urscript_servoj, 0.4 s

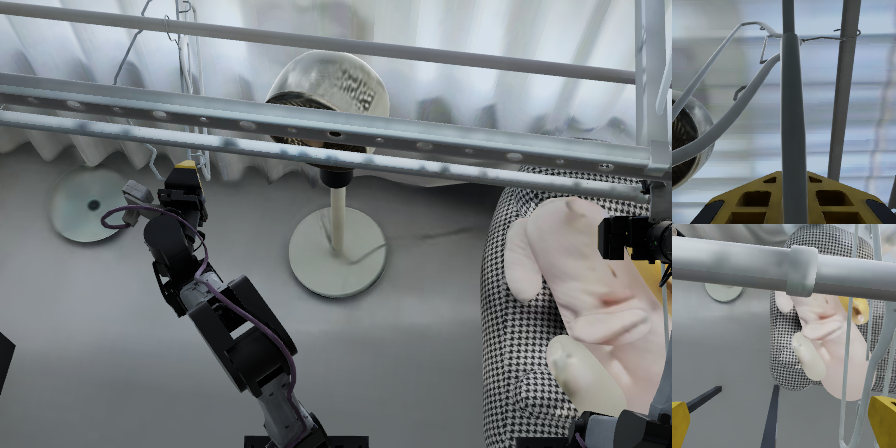R joints -13 77 97 -83 -6 -12, 274 -277 318, 48 0 -88, 1 -100 1, 94. L joints 37 106 49 56 41 -91, 446 429 214, 100 -7 0, 0 1 100, 6. Camera -248 179 1445, 43 0 -90, 1 -100 0
servoj([-0.2267, 1.3358, 1.6961, -1.4439, -0.1003, -0.2126]) # right
rq_move(0) # right
servoj([0.6422, 1.8443, 0.8624, 0.9801, 0.7098, -1.5815]) # left
rq_move(240) # left

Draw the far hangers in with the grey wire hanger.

servoj([0.4866, 1.6900, 0.6728, 1.0249, 0.5250, -1.5850]) # left
rq_move(255) # left
